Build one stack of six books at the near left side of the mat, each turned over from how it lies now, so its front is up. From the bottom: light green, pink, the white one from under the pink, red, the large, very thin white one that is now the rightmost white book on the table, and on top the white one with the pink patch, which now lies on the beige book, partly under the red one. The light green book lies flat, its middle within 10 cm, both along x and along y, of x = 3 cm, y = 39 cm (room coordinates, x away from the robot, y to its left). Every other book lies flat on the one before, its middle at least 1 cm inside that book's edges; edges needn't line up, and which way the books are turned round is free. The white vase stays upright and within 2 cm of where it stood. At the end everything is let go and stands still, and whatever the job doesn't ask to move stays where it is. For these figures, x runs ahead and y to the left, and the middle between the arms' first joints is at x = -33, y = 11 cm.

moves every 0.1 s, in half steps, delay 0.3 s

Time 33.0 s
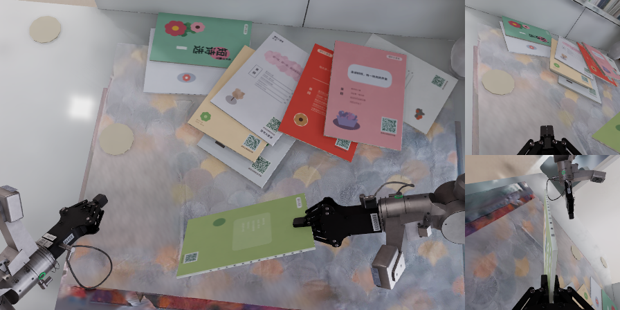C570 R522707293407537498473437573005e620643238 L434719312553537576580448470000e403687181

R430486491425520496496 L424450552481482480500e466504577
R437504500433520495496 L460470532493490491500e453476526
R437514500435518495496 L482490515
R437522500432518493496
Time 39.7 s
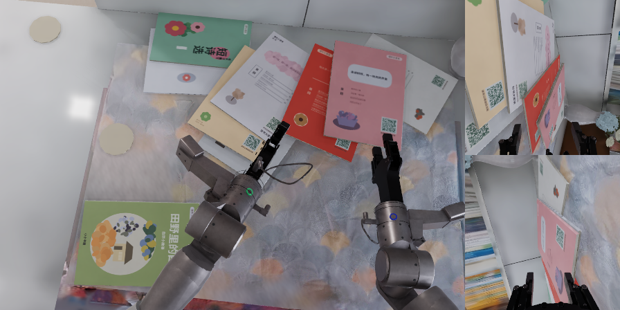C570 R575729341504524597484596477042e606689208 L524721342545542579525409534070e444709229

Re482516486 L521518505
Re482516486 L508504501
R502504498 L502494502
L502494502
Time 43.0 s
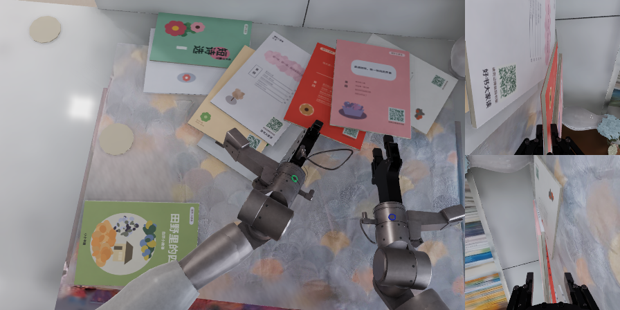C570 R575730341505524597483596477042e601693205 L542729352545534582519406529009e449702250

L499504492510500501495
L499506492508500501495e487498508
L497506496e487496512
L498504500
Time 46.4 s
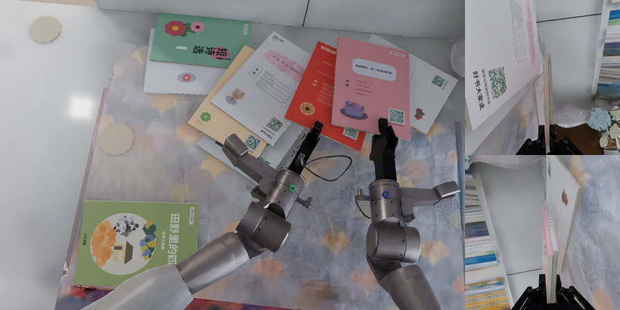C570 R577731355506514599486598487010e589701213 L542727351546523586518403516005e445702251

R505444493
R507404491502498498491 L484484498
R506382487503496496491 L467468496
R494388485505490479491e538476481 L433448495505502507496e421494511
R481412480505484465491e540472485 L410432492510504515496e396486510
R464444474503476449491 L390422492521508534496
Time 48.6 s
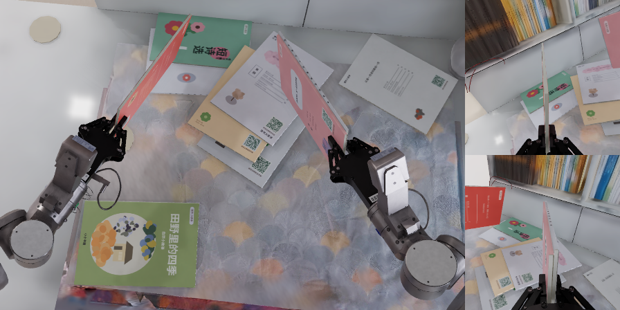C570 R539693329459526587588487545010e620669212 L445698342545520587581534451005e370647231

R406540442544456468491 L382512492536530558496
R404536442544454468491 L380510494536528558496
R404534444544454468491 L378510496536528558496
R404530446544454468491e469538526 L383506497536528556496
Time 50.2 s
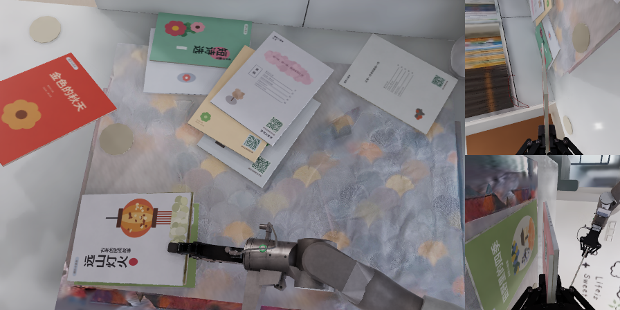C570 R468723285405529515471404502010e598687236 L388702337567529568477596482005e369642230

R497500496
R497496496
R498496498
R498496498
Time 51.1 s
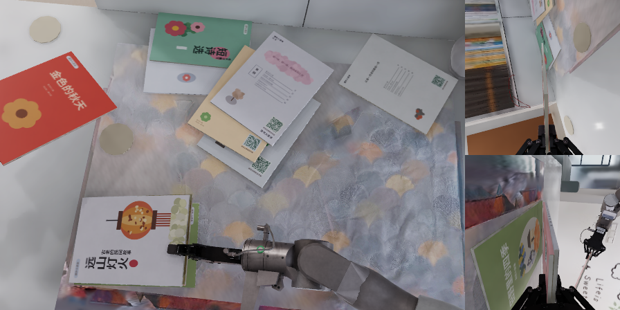C570 R467725285405529514471404502010e597688236 L388702337567529568477596482005e369642230

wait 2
R502514500500500488524
R504530499499500474524
R504532501500500470519
R504532501500500470500
R506532499498500470500
R506532499498500472500
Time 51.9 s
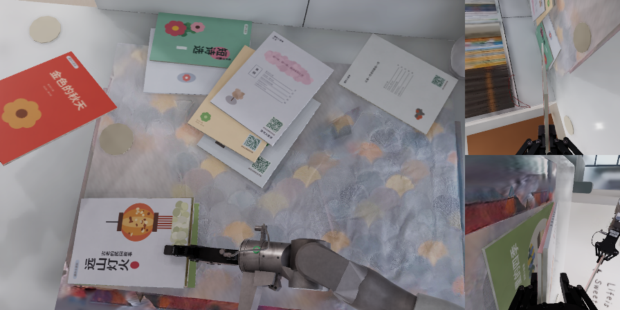C570 R468729285409540514460408502031e597687238 L388702337567529568477596482005e369642230

R518518502500500484500
R532506500
R546506500
R551504501
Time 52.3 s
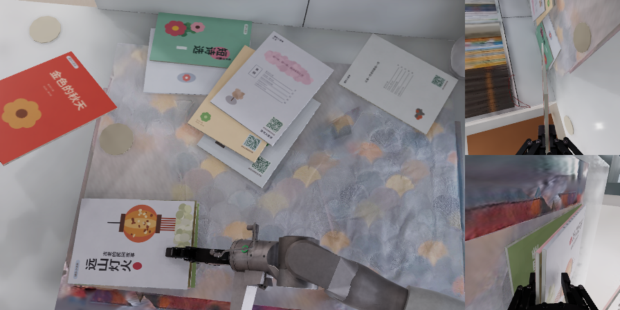C570 R469735284419557513443418503033e596686241 L388702337567529568477596482005e369642230

R551494501
R549484502
R531490504
R515500504
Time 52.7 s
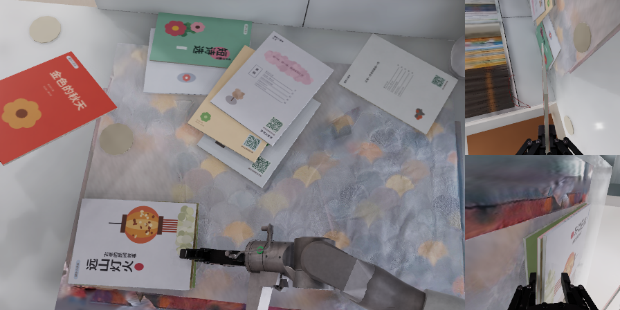C570 R477735284419557513442418503033e600684239 L388702337567529568477596482005e369642230

R504504501
R504504503
R506504503
R504504501
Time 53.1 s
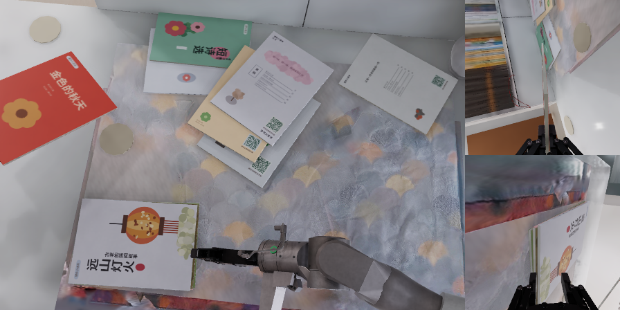C570 R481733284419558513442418503033e604681237 L388702337567529568477596482005e369642230

R504504501
R502504502
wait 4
R514484512496508503537 L513504480
R527468525493516507537 L529508462
R551456548486530514525 L551522429
R569454561480542519507 L567526410
R589468579477552521500 L581532394494502499496
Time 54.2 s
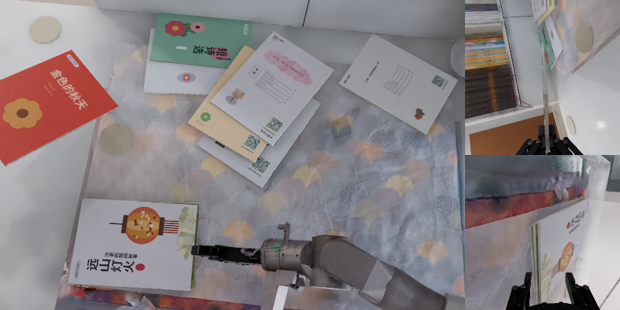C570 R483731285419557515443418507054e606680236 L390701335567528569477596483005e369640228

R598484584473556526500 L584532388
R607498589471560526500 L586532386
R609506590469562526500 L584530388
R607508591469562526500 L584528388
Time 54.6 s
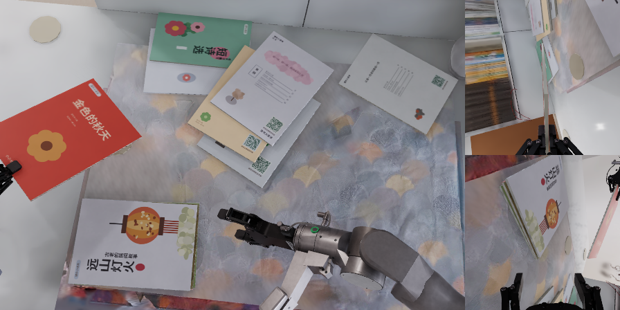C570 R497722299419548533463414536070e613676228 L403705319567528569477596484005e369627224

R607508591469562526500 L584526388
R607508589469560526500e493518479 L582526392
R607510591471560526500e488524485 L579528397e501506520
R605510589471562528500 L562530417e497520521
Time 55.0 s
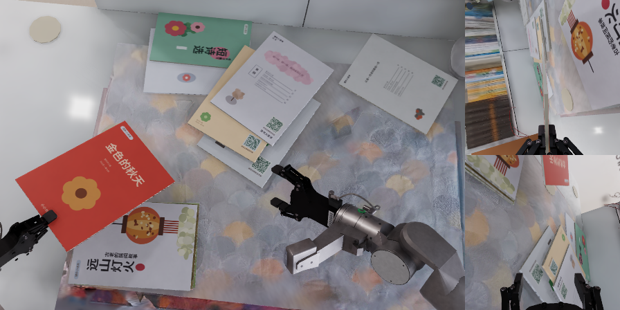C570 R519723319430543557504422563070e616674221 L420711297567528569477596483005e370620222

R603510589471562528500 L548532435
R601506591471562528500 L526530464
R601506593471560528500 L513528480
R601502595471560528500 L503524492
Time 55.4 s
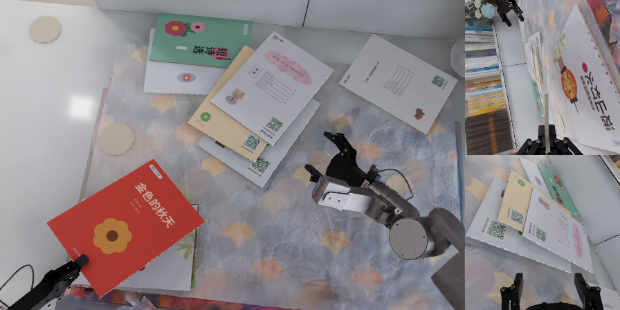C570 R545725340455548576553446565070e613679221 L434717279567529569477596483005e370622225

R604500597473562528500 L499520494
R600500596473562528500e431530576 L499510494
R597504594474560530500e423516591 L499504494
R584510588477554527500 L501502496
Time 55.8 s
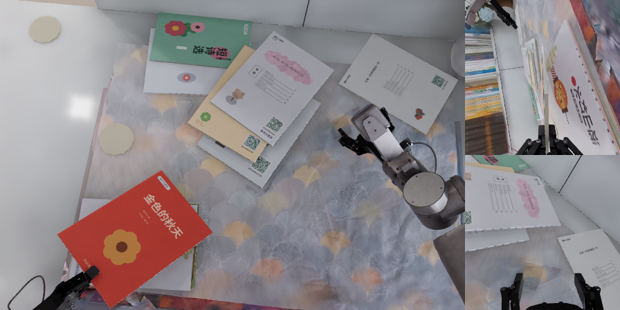C570 R567728359480559578586473542070e604684230 L436721277567528568478596482005e369627226

R575518579479548523500 L501502496
R550522556484534518500 L501502496
R531522538491522511500 L499502496
R515514520497512504500
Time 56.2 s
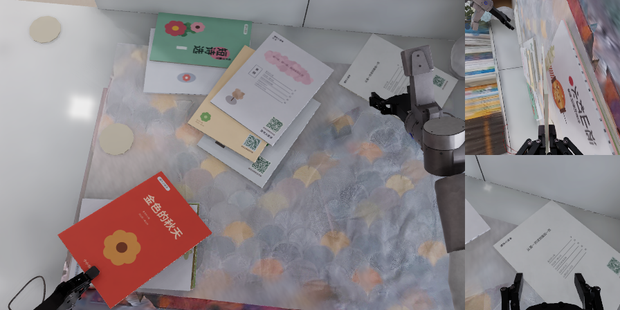C570 R587733375499572570600494508070e592685246 L436722277567529568478596482005e369628226

R501500508
R497494504
R498496502
hold
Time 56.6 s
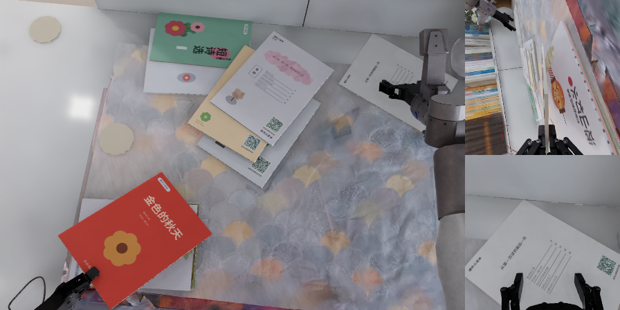C570 R591736380502575566600499498070e586681255 L436722277567529568477596482005e369628226

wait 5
R500506500 L500514498495500509529
R500510498 L497528496488500516529
R500514498 L496530497486500518522
R500518498 L496528497486500518505
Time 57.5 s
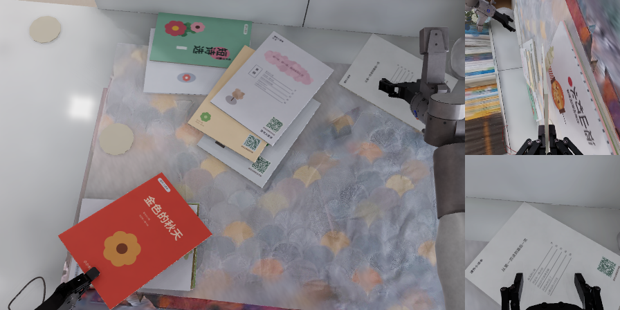C570 R591736380502574567600499497070e586681255 L436723276567532568475595480011e369627226

R500518498 L496528497486500518500
R500518498 L496528499486500518500
R500514498 L487516492491500511500
R500512498 L480502487
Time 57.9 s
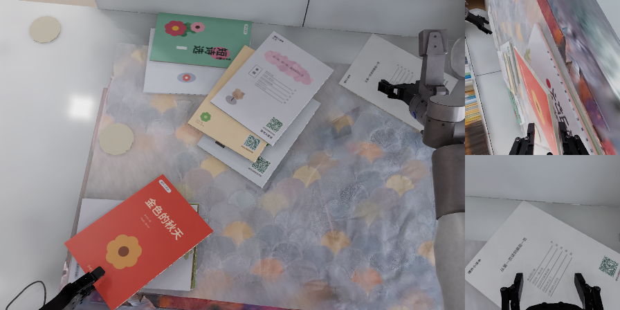C570 R591738380502574567600500497070e585682255 L435729275562545564465589471033e369625225

R500510498 L471502478
R500512498 L466502474
R500510498 L464494473
R498508498 L464484473
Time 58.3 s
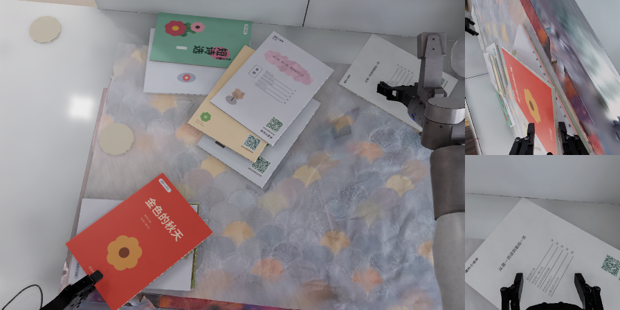C570 R591740380502574567600500497070e585682255 L433732273560552561459585467033e370622225

R498508498 L478490483
R500508498 L491500493
R500508498
R499508496
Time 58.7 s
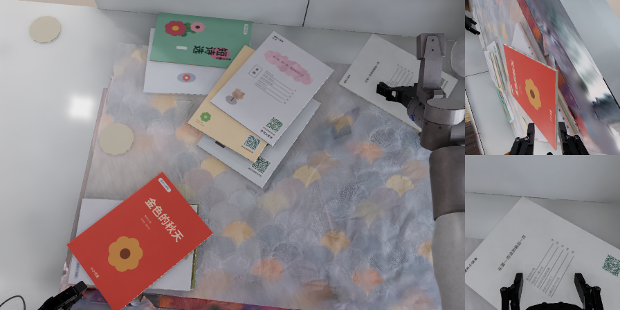C570 R591740380502574567600500497070e585682255 L426729268559552561459585467033e371618226

R499506496
R499506496
R499506496
R499506496
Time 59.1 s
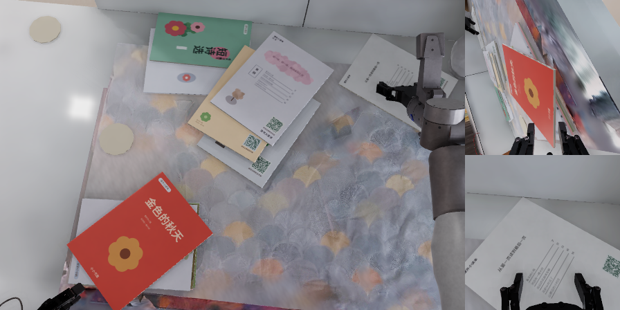C570 R591740380502574567600499497070e585682255 L426729268559552561459585467033e371618226

R499506496
R499506496
R499506496
R499506496
R500506498
R500506498
R499506496
R499506490
R498506484
R499506476
R500506470
R501506464
R501506462
R501506462
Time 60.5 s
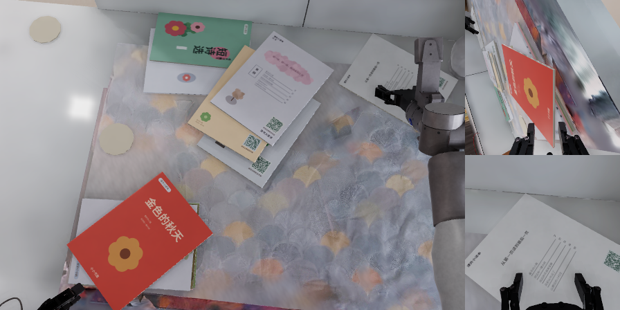C570 R590740378502574568600499498070e586684252 L426730268559552561459585467033e371618226

R501506462
R501506476
R503508490
R503506496
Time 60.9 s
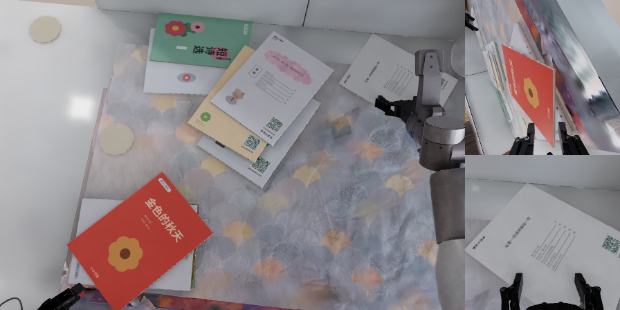C570 R589740370502574568600499498070e588688246 L426730268559552561459585467033e371618226

R503506496
R503506496
R503506496
R503506496
R503506496
R503506496
R503506496
R503506496
R503506496
R503506496
R494492503
R487478510500504500500
R469476536506512497500
R452474563512520496500
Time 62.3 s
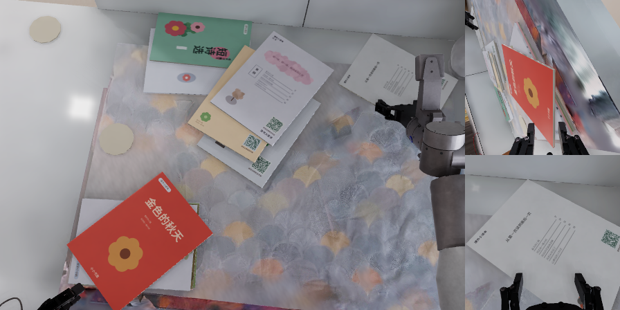C570 R589740369502574567600499498070e588689244 L426730268559552561459585467033e371618226

R439474575514522498500
R442478576516524496500
R445482574516524496500
R445482570514522496500
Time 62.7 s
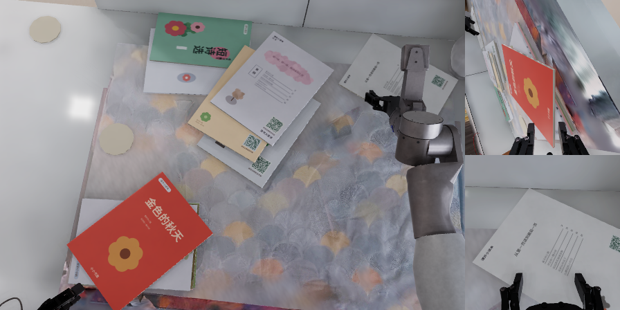C570 R582739377513572568599496485070e577689252 L426730268559552561459585467033e371618226

R464488551510514497500
R476494531506506499500
R498498516
R499496510
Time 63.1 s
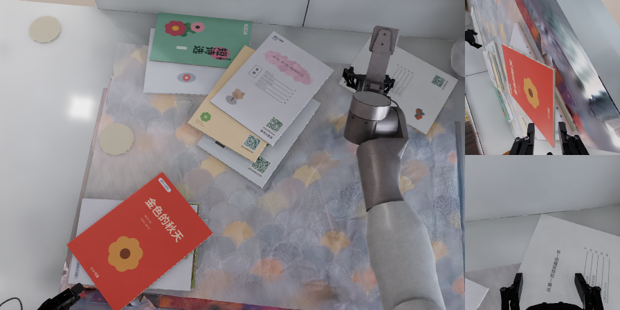C570 R574739388525566571596494471070e563684261 L426730268559552561459585467033e371618226

R501498508
R501502506
R501504504
R502506500
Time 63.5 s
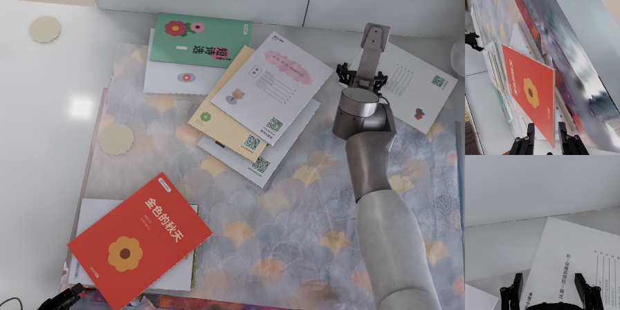C570 R572741391527565571595494469070e560680265 L426730268559552561459585467033e371618226

R502506500
R502506498
R502506498
R502506498
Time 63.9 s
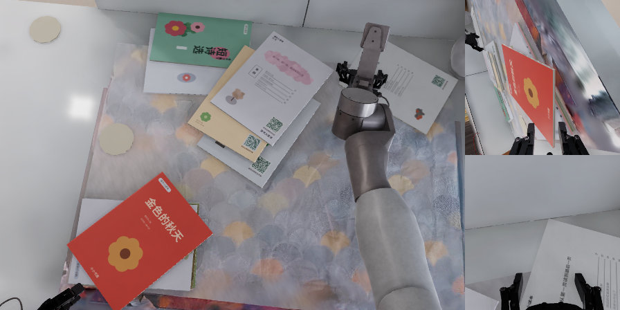C570 R572741391528564572595494469071e559679265 L426730268559552561459585467033e371618226

R502506498
R502506498
R501506496
R501506496
R501506496
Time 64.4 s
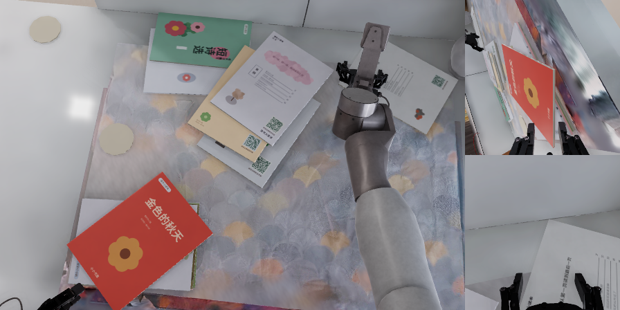C570 R572741392527564572595494469071e559679265 L426730268559552561459585467033e371618226

R502506498
R502506498
R501506496
R501506496
R501506496
